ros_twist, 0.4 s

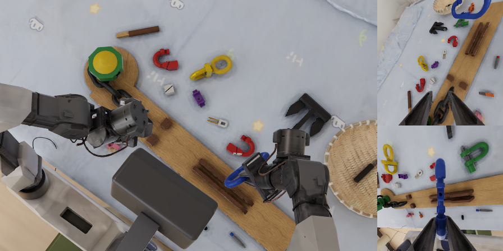R 295 -115 181, -20 38 -91, -33 -90 -30, 16. L 271 168 203, 50 -15 -85, -81 -42 -41, 28. Camera 167 -38 1190, 15 11 -98, 58 -82 0

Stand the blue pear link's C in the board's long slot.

right_twist: {linear: {x: -0.029, y: -0.017, z: -0.042}, angular: {x: -0.20, y: -0.40, z: 1.21}}
right_gripper: {position: 0.000}
left_twist: {linear: {x: -0.005, y: 0.148, z: -0.018}, angular: {x: -0.42, y: 0.34, z: 1.09}}
left_gripper: {position: 0.029}
